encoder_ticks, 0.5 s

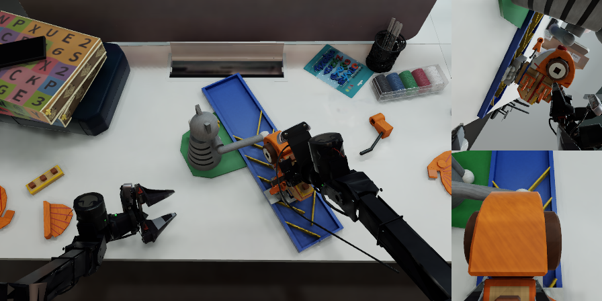R joints 22 88 65 -20 -4 -5, 399 -134 144, 62 33 -71, 47 -88 0, 31. L joints -2 85 24 33 56 -90, 308 150 94, 46 -84 -27, 50 -1 87, 66. Camera 5 1 938, 47 2 -88, 0 -100 -2
2296,3045,2782,1818,2005,1992,31,2030,3012,2318,2419,2690,1026,66

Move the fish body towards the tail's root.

2295,3046,2766,1833,2004,1994,0,2030,3012,2318,2419,2690,1026,65
